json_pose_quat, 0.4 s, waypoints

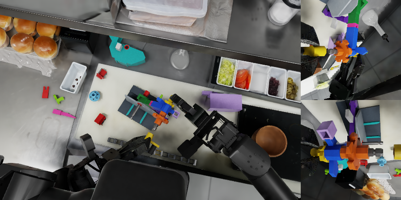R 387 -43 232, 47 64 -61, 19 60 77, 19. L 220 19 227, 70 -65 -29, -16 -55 82, 23. Camera 153 -9 1110, 23 6 -97, 23 -97 0
{"right": {"position": [0.387, -0.043, 0.232], "rotation": [0.183, 0.190, 0.877, 0.402], "gripper": 0.019}, "left": {"position": [0.220, 0.019, 0.227], "rotation": [0.460, 0.796, 0.114, 0.376], "gripper": 0.023}}

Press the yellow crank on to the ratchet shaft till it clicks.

{"right": {"position": [0.388, -0.043, 0.232], "rotation": [0.182, 0.191, 0.875, 0.406], "gripper": 0.003}, "left": {"position": [0.227, 0.016, 0.227], "gripper": 0.009}}
